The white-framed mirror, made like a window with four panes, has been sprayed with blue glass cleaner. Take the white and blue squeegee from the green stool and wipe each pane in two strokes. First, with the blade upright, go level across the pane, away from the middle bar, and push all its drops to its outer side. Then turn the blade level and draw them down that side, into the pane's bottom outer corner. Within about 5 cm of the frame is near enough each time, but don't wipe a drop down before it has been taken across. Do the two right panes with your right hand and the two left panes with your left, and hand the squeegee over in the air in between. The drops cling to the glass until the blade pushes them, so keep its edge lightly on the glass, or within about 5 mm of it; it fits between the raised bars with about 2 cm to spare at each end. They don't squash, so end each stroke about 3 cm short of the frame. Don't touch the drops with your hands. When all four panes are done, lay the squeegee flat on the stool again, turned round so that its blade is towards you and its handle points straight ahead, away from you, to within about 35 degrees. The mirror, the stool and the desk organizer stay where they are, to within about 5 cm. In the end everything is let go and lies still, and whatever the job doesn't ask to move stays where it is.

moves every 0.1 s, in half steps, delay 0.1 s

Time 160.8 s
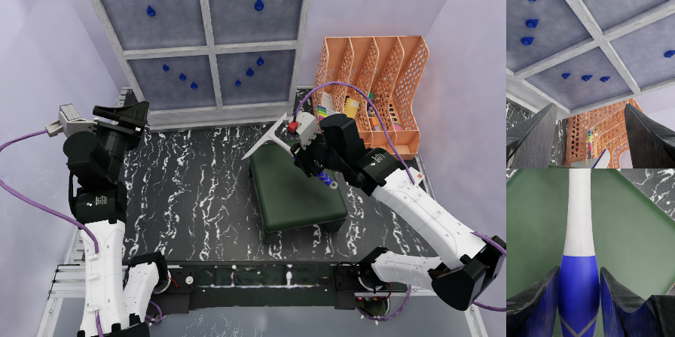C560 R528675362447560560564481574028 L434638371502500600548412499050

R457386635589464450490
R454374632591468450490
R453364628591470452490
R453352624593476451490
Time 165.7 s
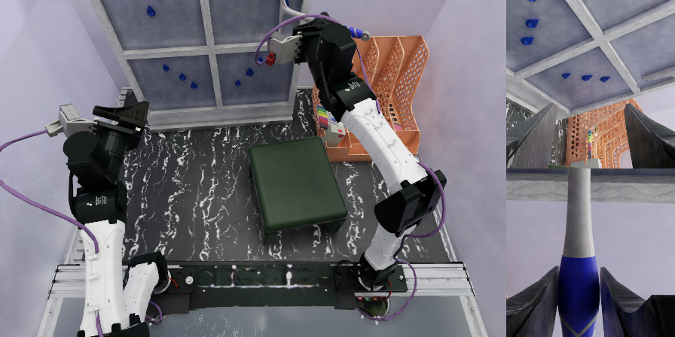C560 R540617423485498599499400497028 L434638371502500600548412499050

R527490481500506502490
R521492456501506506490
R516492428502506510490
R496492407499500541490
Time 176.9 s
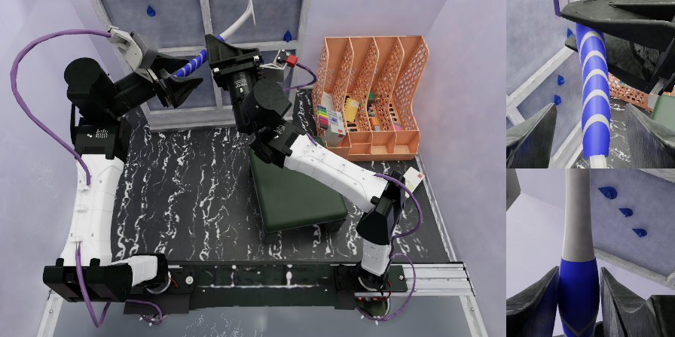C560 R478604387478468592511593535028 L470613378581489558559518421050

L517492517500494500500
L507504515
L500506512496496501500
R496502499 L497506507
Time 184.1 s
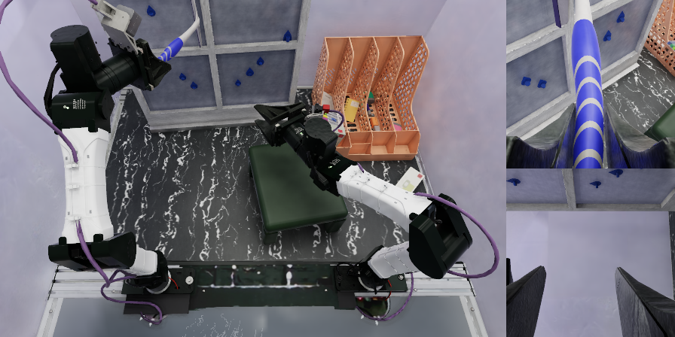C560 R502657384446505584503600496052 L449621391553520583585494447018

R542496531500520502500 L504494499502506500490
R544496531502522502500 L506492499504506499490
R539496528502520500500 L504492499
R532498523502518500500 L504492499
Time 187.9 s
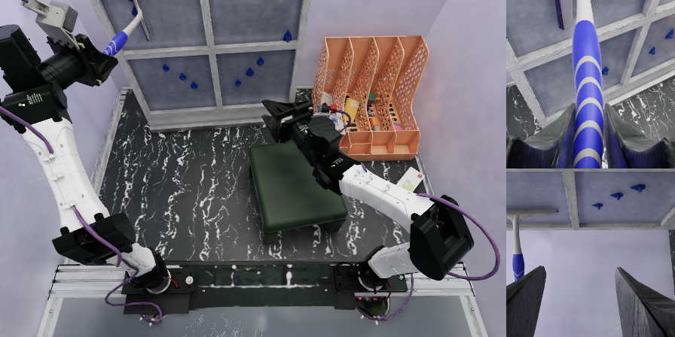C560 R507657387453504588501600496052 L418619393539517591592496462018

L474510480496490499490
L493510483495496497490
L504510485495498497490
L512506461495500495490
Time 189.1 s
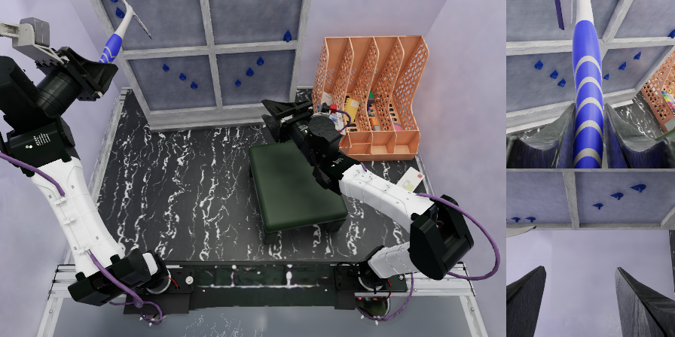C560 R507656387453504588501600496052 L427610378534498594586460468018

L545438502520498403490
L540428497527502400490
L537422493532506395490
L525424492536510390490
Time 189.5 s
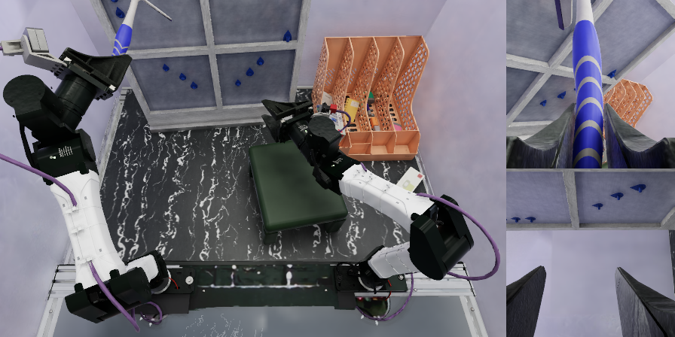C560 R507656387453504588501600496052 L435606379532480593565434463018

L516424489539514386490
L504436497539514386490
L494448501541514387490
L490480522530508418490
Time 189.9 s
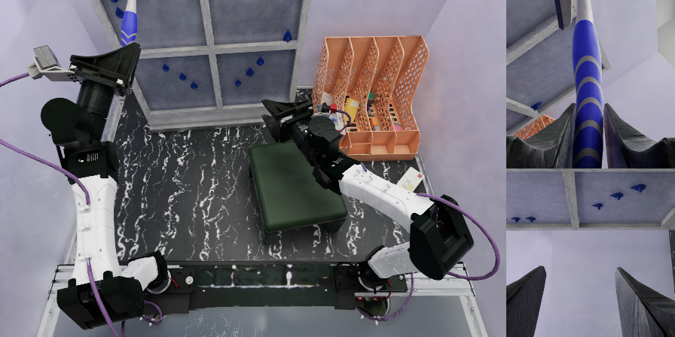C560 R507656387453504588501600496052 L442600380522452585520417448018

L488514547519504446490
L483538556505500469490
L489550553495498483490
L493536528496498489490
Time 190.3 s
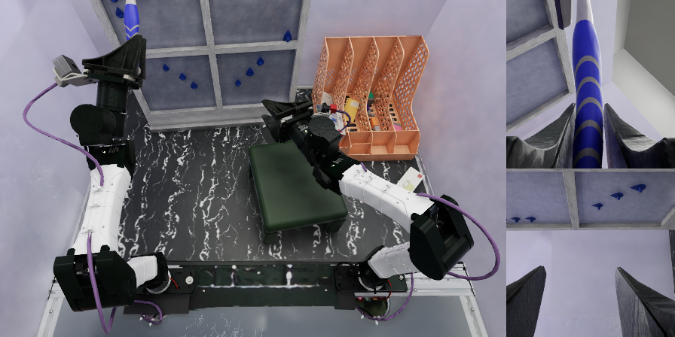C560 R507656387453504588501600496052 L441604389515445582504417444018

L497518509498500490490
L498508498501500492490
L498510500498500490490
L496514503496500490490
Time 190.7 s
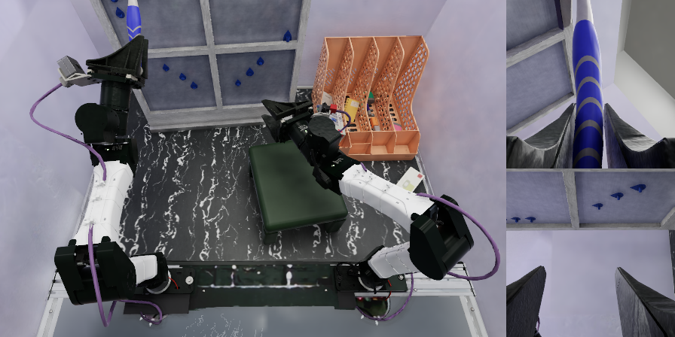C560 R507656387453504588501600496052 L441604389515444581503418443018

L497514505496500490490
L497514505497498492490
L498508502497498494490
hold
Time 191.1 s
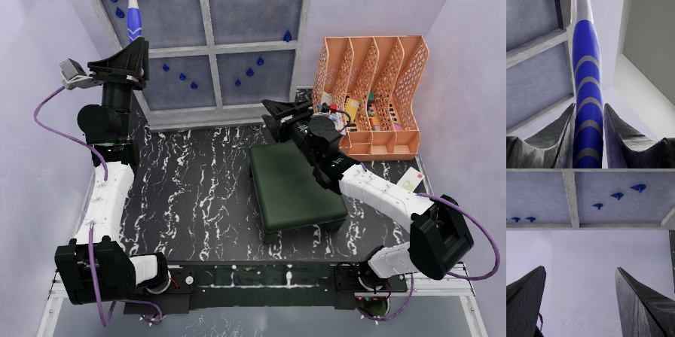C560 R507656387453504588501600496052 L441606390513445582501417444018

hold
L499498496
hold
L501498496
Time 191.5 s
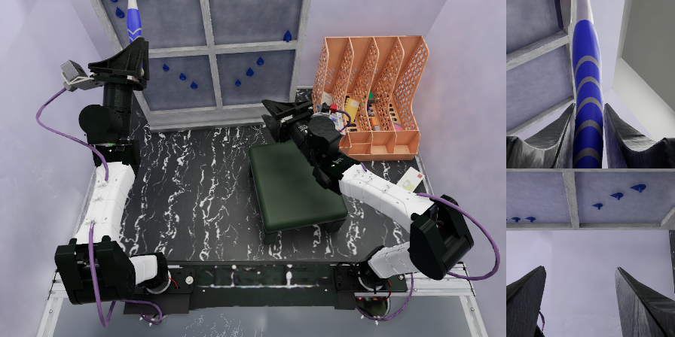C560 R507656387453504588501600496052 L441606390511445583500417444018

L501498496
L501498496
L502498498
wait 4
L499496508502500502490
L498490514506498501490
L498494523506496501490
L499498531506496501490
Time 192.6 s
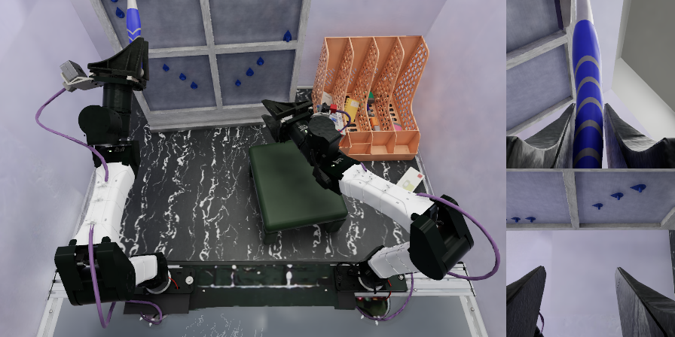C560 R507656387453504588501600496052 L441606390511445582500417444018

L499500531504498501490
L498498525
L497492505509496503490
L498488490511496502490
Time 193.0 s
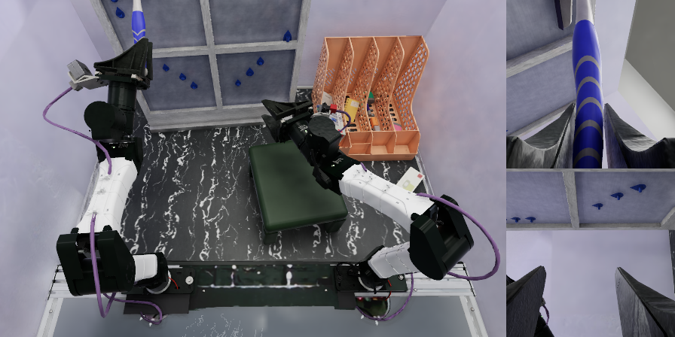C560 R507656387453504588501600496052 L441610395511447584500415447018

L499512484509496503490
L499540484505496503490
L500566486500496502490
L498570490498496502490
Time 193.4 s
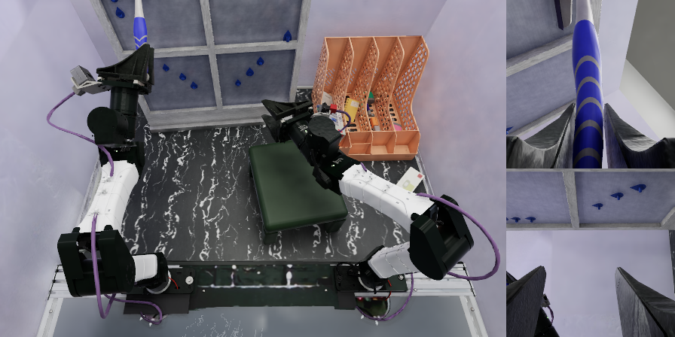C560 R507656387453504588501600496052 L441617394511449585500414448018

L499572492498498502490
L499576496498496502490
L499578494498498502490
L499580494496498503490
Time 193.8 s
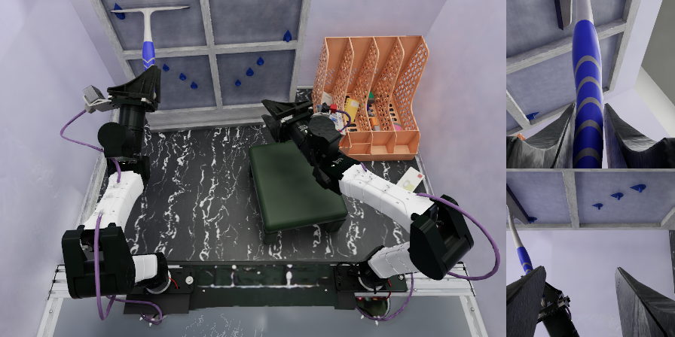C560 R507656387453504588501600496052 L441630394511454588499411454018

L499576496496498503490
L500572498494498503490
L498558502496498503490
L499544504496498503490
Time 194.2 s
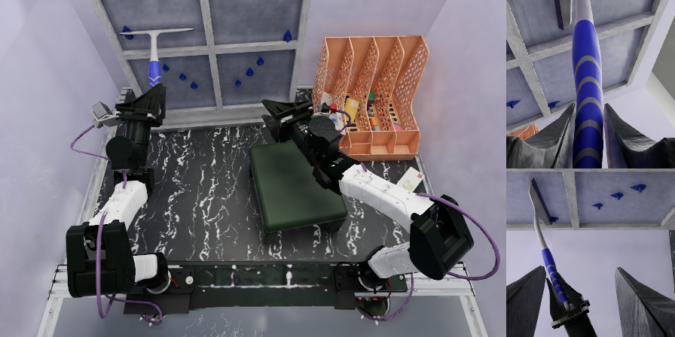C560 R507656387453504588501600496052 L441642392511459590499409458018

L499526506
L499514506
L504514479499498506490
L510518452496500511490
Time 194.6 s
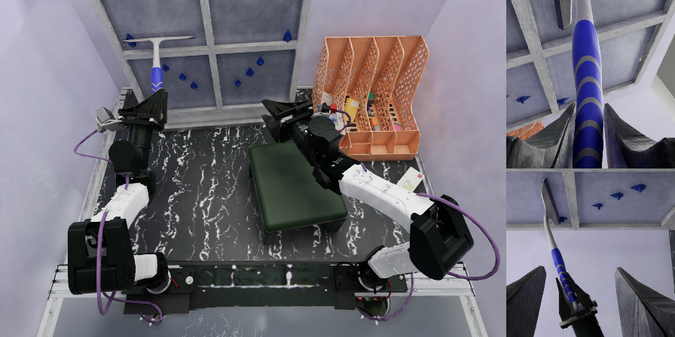C560 R507656387453504588501600496052 L441646392511460591499408460018

L527538436498498549490
L542548436503500587490
L549566457507500610490
L549592477503502619490
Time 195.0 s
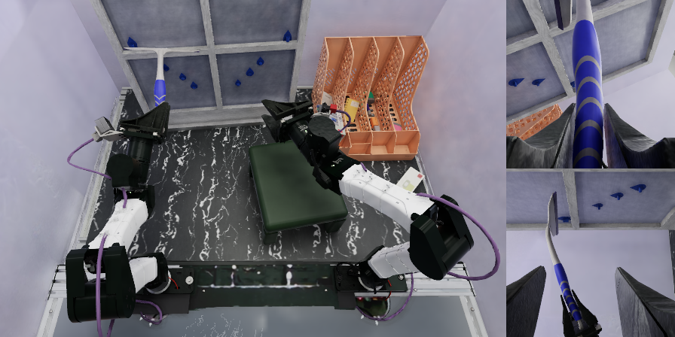C560 R507656387453504588501600496052 L444649383518462591517410459018

L540608495499502620490
L531612505498504618490
L522606508502508615490
L516600509503512613490
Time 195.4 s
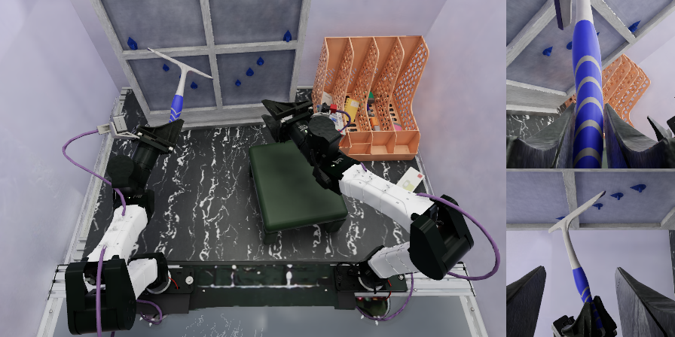C560 R507656387453504588501600496052 L450662381536477591559430459018

L510592512505518611490
L507582515509524608490
L500574522510526602490
L495574527509528598490
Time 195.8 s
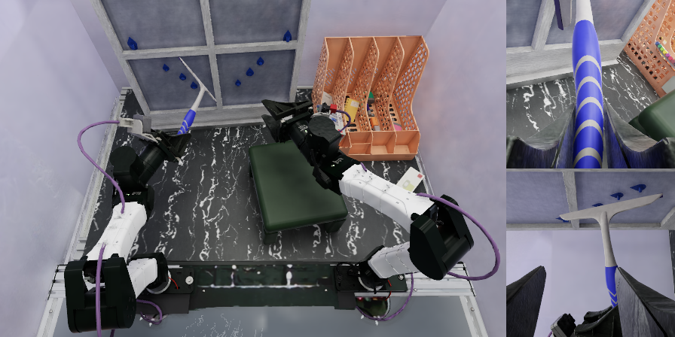C560 R507656387453504588501600496052 L452677382550501586583470452018

L486552545506520572490
L480528562507514550490
L478506561507508527490
L479492554506504513490
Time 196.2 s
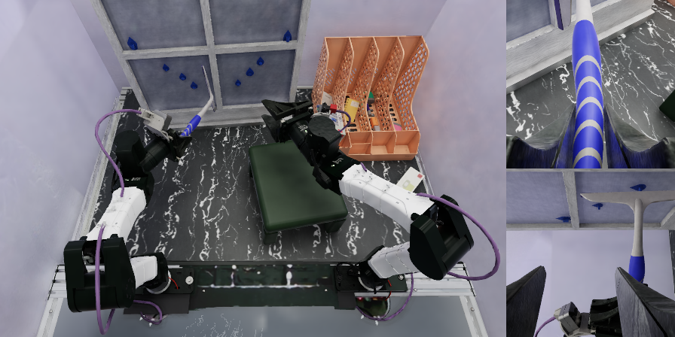C560 R507656387453504588501600496052 L450684387554516583584492446018

L485484533507504505490
L494480521507504503490
L498480514507506503490
L498480513507504503490
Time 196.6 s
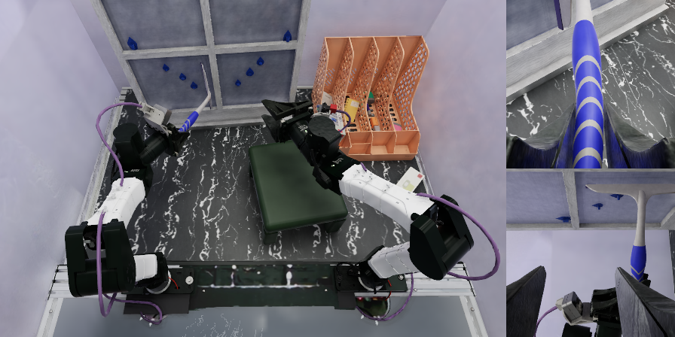C560 R507656387453504588501600496052 L448685391553518583584494447018

L498482513507504503490
L498484513507504503490
L498486511507504503490
L499492508
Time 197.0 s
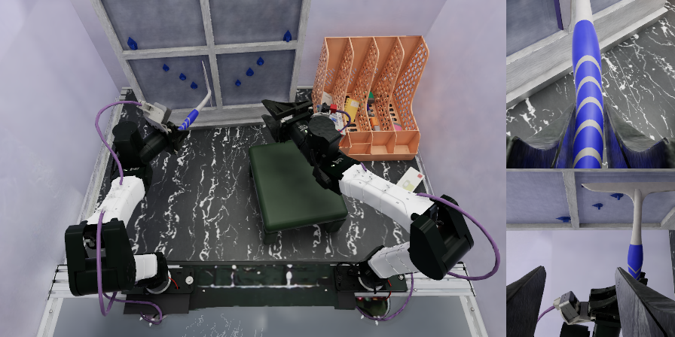C560 R507656387453504588501600496052 L448684392554517582584496446018

L499496504
L500496502
L500494502
L500492502
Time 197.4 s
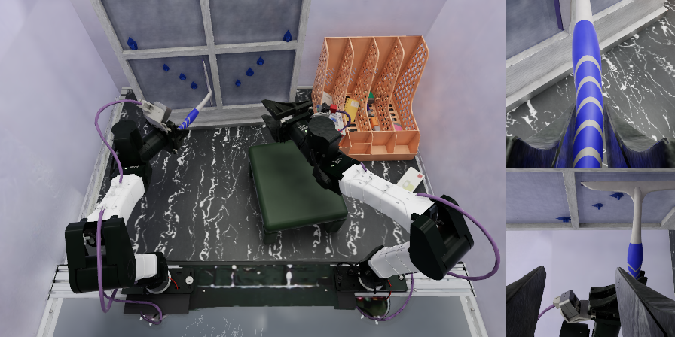C560 R507656387453504588501600496052 L448684392555517582583496445018

L500494502
L500496502
hold
hold
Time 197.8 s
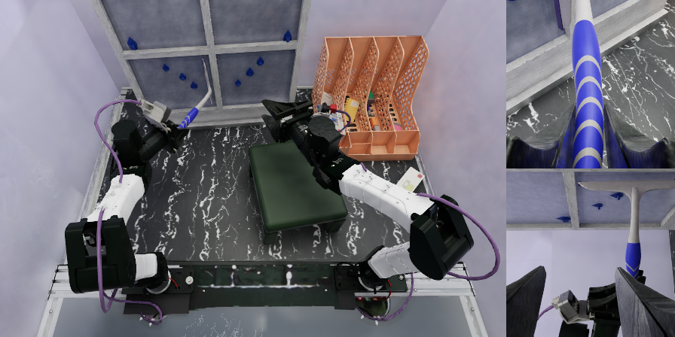C560 R507656387453504588501600496052 L448683393555516582583497445018

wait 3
L491504508498502500490
L484508515498504500490
L477510522
L476514525
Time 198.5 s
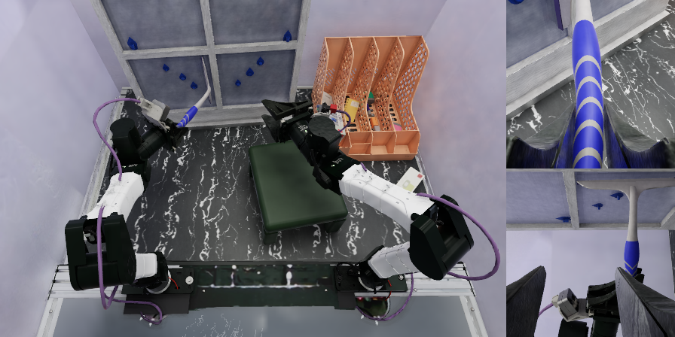C560 R507656387453504588501600496052 L446683395555516582583497445018

L487510517
L496502511500502500490
L493502497500500500490
L487504486498498500490
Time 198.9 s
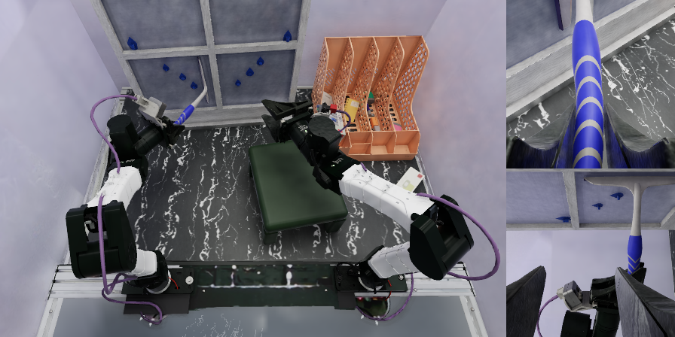C560 R507656387453504588501600496052 L444685397555517582583496445018

L466506480496494501490
L447508475496488501490
L432510471496484501490
L425512468496482501490
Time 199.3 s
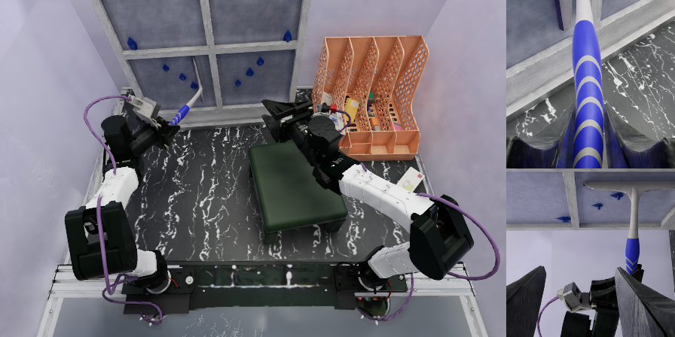C560 R507656387453504588501600496052 L439684397553517583585496447018

L423518469494480501490
L423522469494480499490
L427522468494480499490
L427524468494480499490
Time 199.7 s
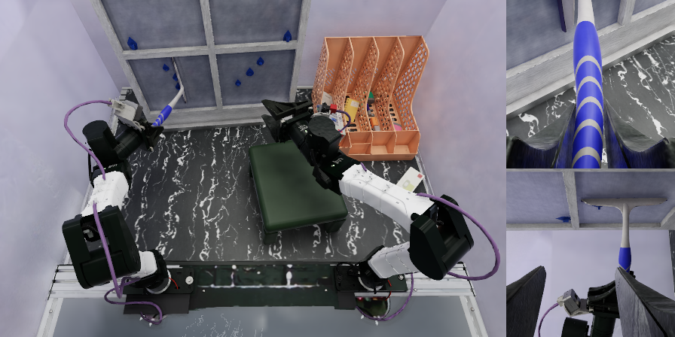C560 R507656387453504588501600496052 L427683394545516588589497455019

L434522469494480499490
L442522468494482499490
L457522473493486497490
L472522477491490497490
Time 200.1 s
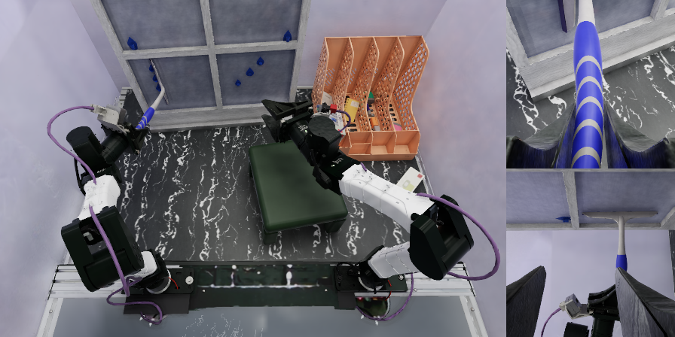C560 R507656387453504588501600496052 L415683392536515592593498464019

L490522479491494497490
L501522482491498497490
L504534453487498498490
L505544424484496499490
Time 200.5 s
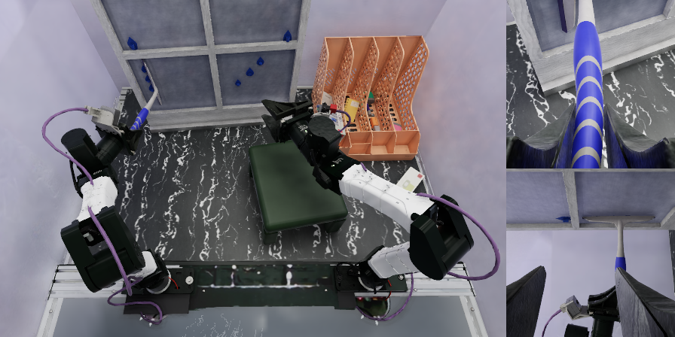C560 R507656387453504588501600496052 L412683391533516593594498467019

L519534409478492526490
L537522410472492552490
L546494427469492580490
L544482436466492597490
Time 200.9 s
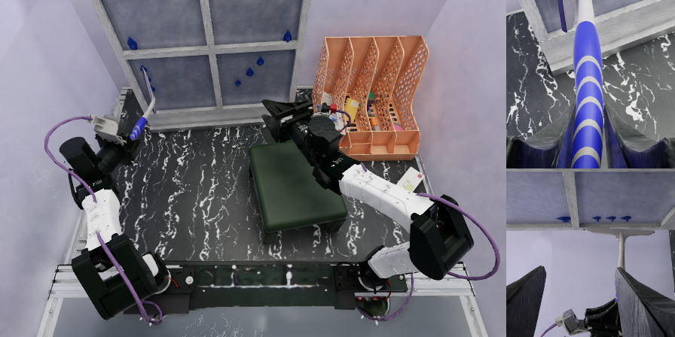C560 R507656387453504588501600496052 L415681381527523594595511470019

L521460456468488607490
L502450467469484611490
L492446475469482613490
L484438478469480615490
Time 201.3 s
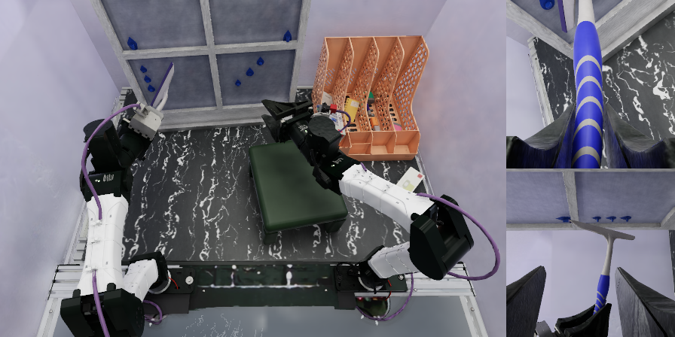C560 R507656387453504588501600496052 L426664378512537592574558467019

L482432479470480619490
L482422479473478623490
L494412491479480621490
L505402503484482618490
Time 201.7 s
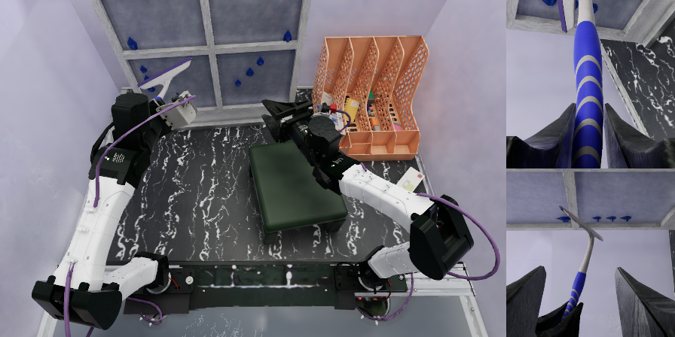C560 R507656387453504588501600496052 L433647380492542590536586463019

L508448523492486581490
L506494535498492545490
L489536530498492521490
L484548525498492511490
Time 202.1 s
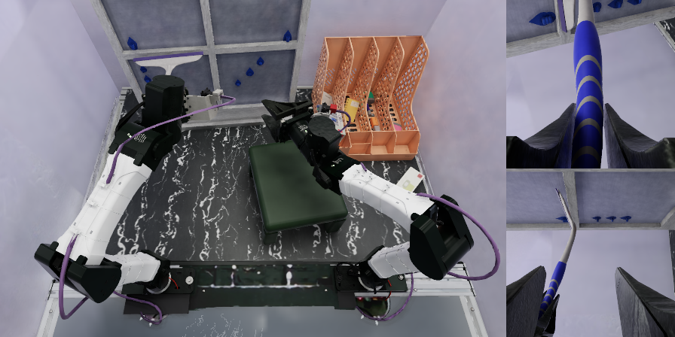C560 R507656387453504588501600496052 L438640385481539590510592462018

L483550517495490509490
L484548511493492507490
L487538504493492507490
L486530500495492505490
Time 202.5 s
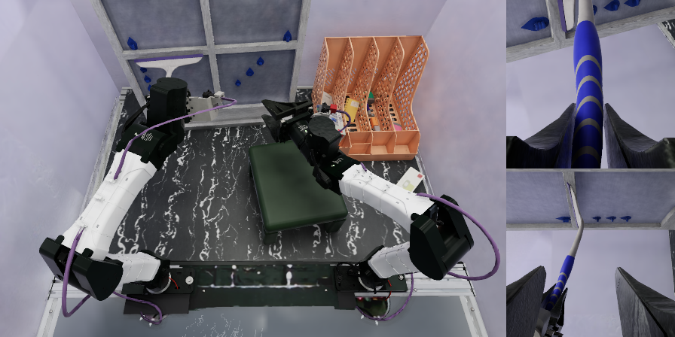C560 R507656387453504588501600496052 L438644388479539590508592462018

L487524498495492505490
L487524498495494505490
L487526498495494505490
L487526498495492505490
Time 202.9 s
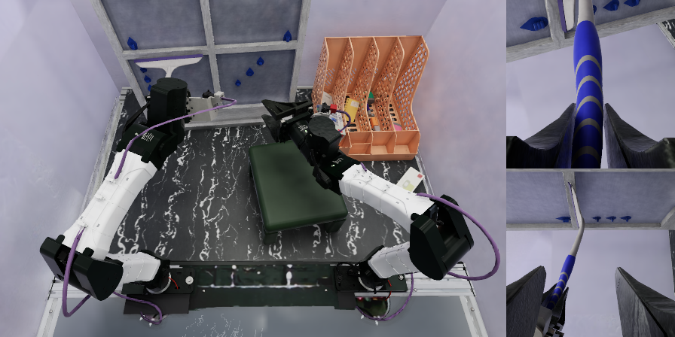C560 R507656387453504588501600496052 L438645388479539590508592462018

L487522496495494505490
L489512496497494505490
L491504497
L495502497
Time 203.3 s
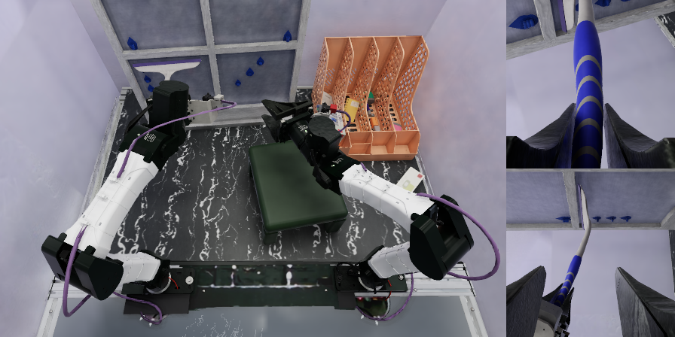C560 R507656387453504588501600496052 L436647388476540588507592460018

hold
hold
hold
hold
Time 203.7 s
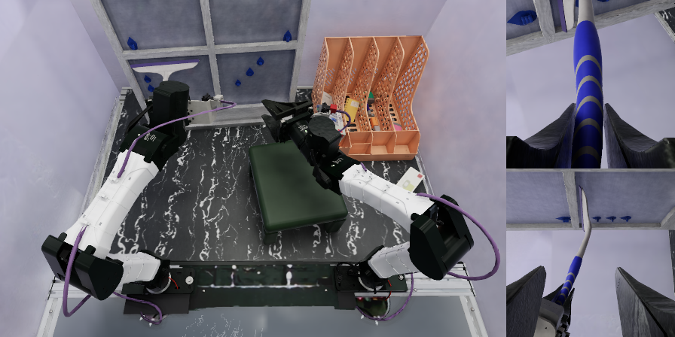C560 R507656387453504588501600496052 L436647387475540588507592460018

hold
L504500511502504502490
L506500523507508503490
L505504530507508503490
L504510532504508501490
L507508527502508500490
L508508521502506498490
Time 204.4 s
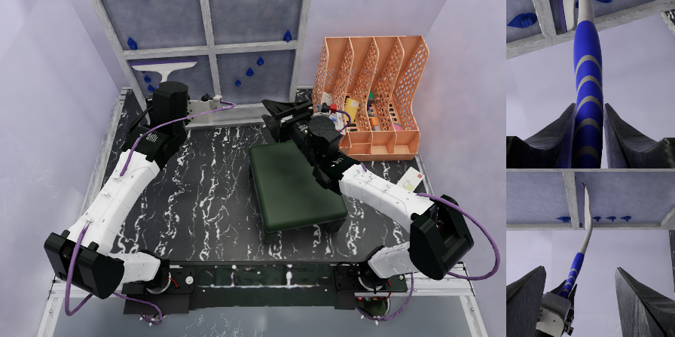C560 R507656387453504588501600496052 L435649390474538589504592461018

L511512516499506496490
L510518512499506494490
L510538512495506493490
L510556512490506492490
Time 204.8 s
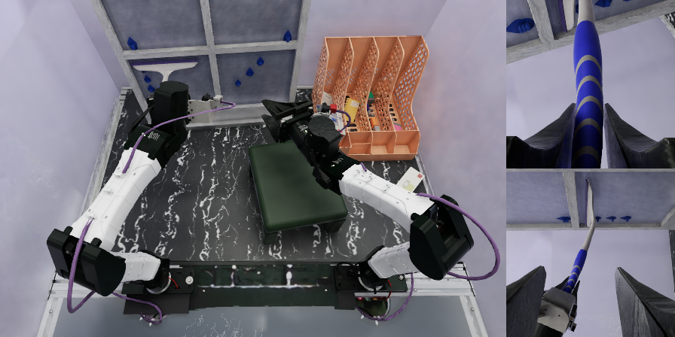C560 R507656387453504588501600496052 L435652391474539588504592460018

L513568514486506492490
L513572516486504490490
L513574516486504488490
L511576516488504488490
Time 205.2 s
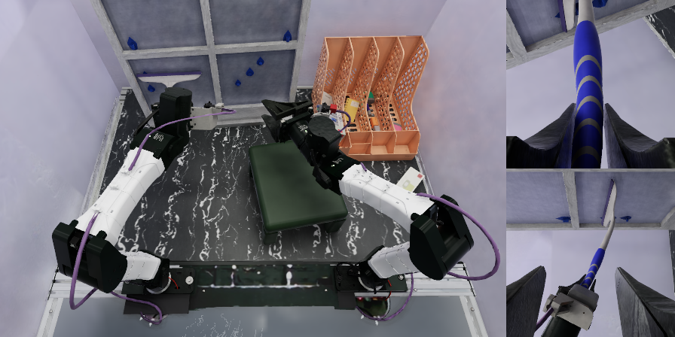C560 R507656387453504588501600496052 L435662393475547585503588453018

L511576516488504488490
L511576516488504488490
L513576518486504488490
L513576516486504488490
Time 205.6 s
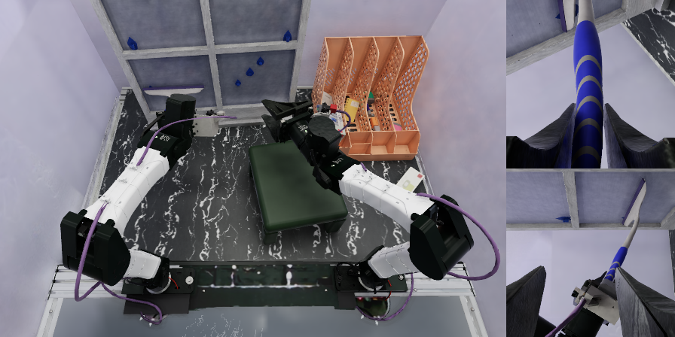C560 R507656387453504588501600496052 L434672394475553581504584446018

L511572514488502488490
L510570512488502490490
L510552510490502490490
L510540508492502491490
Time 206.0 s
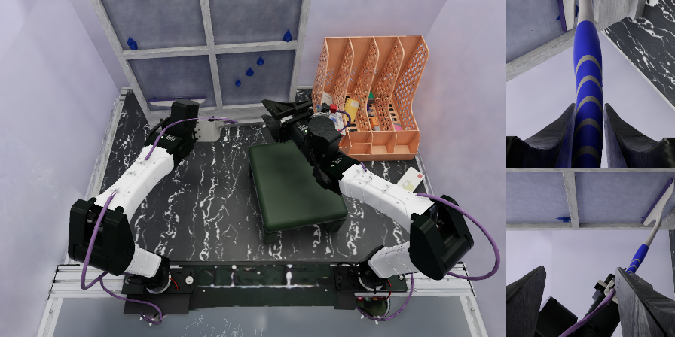C560 R507656387453504588501600496052 L435683395475559577504580440018

L507524505496502490490
L507514503498502490490
L513512467496502490490
L519512432494502489490
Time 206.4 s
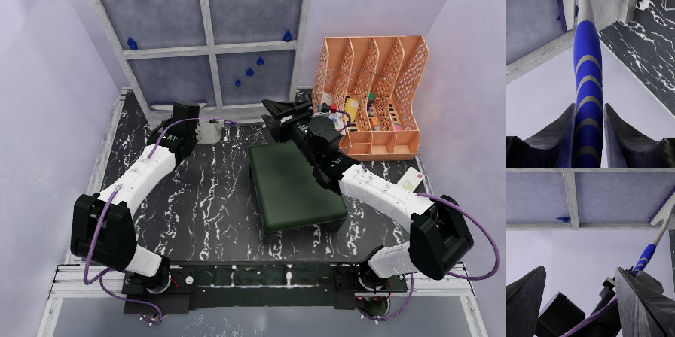C560 R507656387453504588501600496052 L434686396476561576505579439018

R474508492528492463500 L525502425490504475490
R449516487554484426500 L529482432487506460490
R438528484567482407500 L527474455487502451490
R435530479569478405500 L529482467485500448490
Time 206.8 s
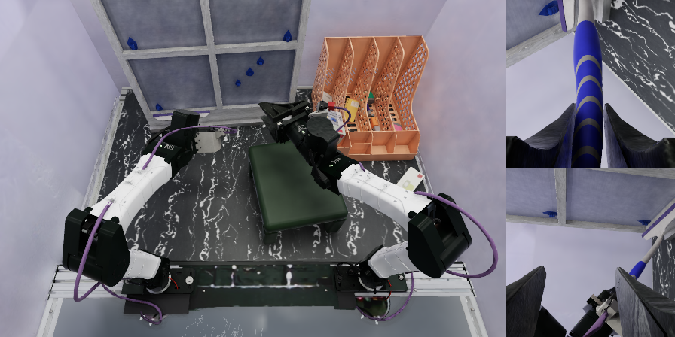C560 R503661387450504586524597509052 L436687387483567573512574434018

R443524477568480411500 L529486471484496444490
R450518480567480417500 L531486470484492442490
R446514483573480416500 L533476470485490436490
R442514482578476413500 L537466469486486433490
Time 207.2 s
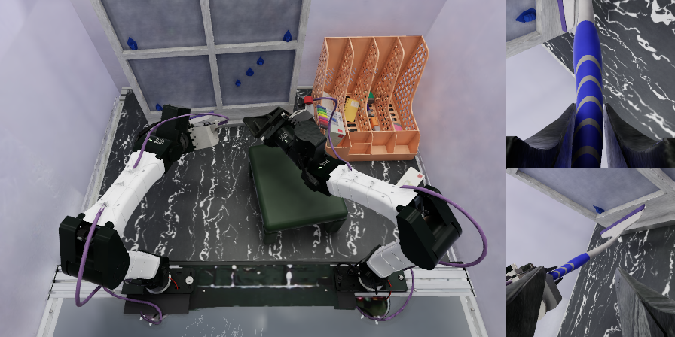C560 R496666384443504582554577533052 L437688384493573568528567431018

R438514482586476412500 L538460471486484431490
R438510482590474413500 L541458468486482429490
R440508482595474414500 L543458468484482430490
R440504482597474416500 L543460466482482432490
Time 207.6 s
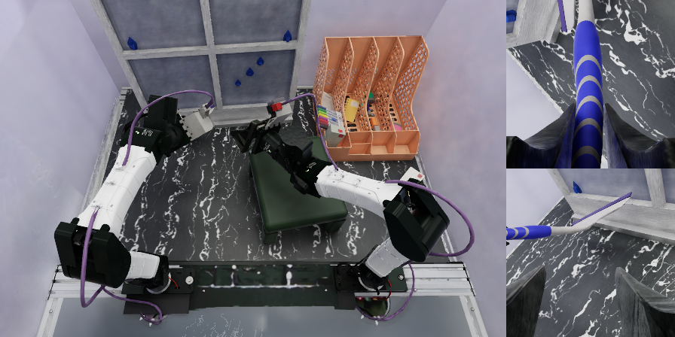C560 R487673381433504574572528564052 L439683382508576564554551433018

R442500482602474419500 L543460466480482434490
R442498482602474423500 L545460466478482435490
R442496480605474425500 L545462466476482435490
R442494480607476428500 L546462463474482433490
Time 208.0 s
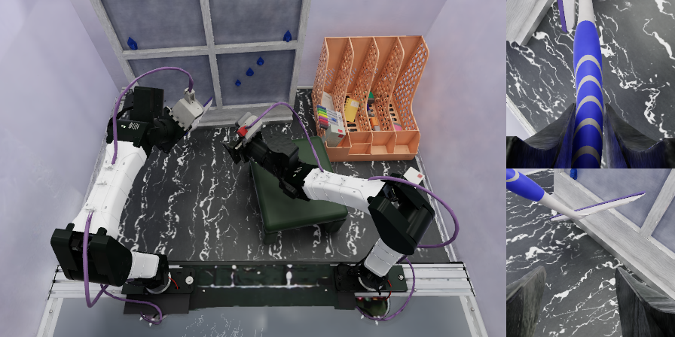C560 R480677379425503566564478574052 L441679379519576562570534437018

R442488484597478438500 L545464466473484436490
R443484488587480450500 L543462466473486440490
R453478496565486466500 L536464475482490452490
R464474500548490482500 L529468483488494464490
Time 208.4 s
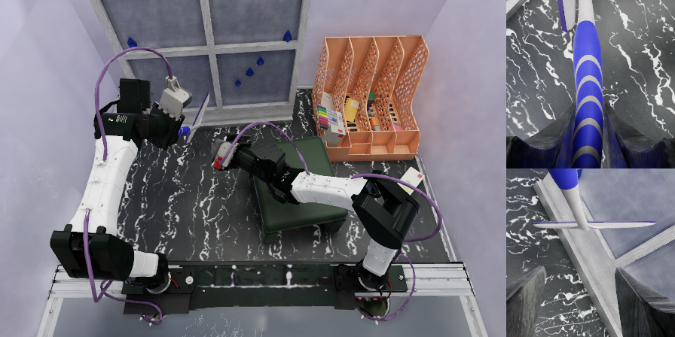C560 R471680377417503556539431561052 L443675377531575558583509445018

R476476500531494491500 L526474485492500475490
R483476497520496499500 L524478488495502481490
R489478494513496502500 L523482490495504483490
R489482494509496503500 L523484490495504485490
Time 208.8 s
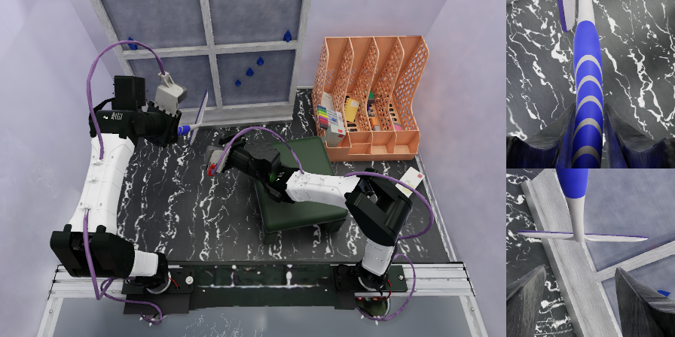C560 R469679378417502555535423554052 L444674376533575558585504447018

R489482494509496503500 L523484490495506485490
R489482494507498503500 L523484490496506487490
R491486493507498503500 L519484493498506488490
R493492495 L515490493499504492490
